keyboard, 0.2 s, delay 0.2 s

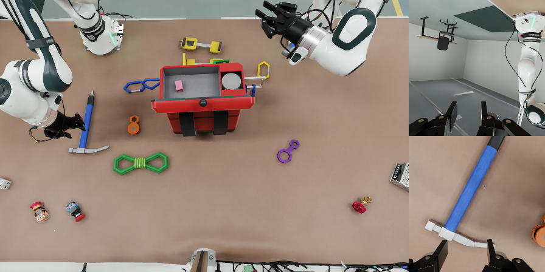R -530 905 340, 6 100 5, 88 -8 47, 58. L 184 625 672, -73 2 69, -67 16 -72, 37. Camera 1039, -2 94 33, 100 2 0

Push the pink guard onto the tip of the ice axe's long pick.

R> a3 f12 e6 j1 L> a28 r5 s7 k6 e11 l8
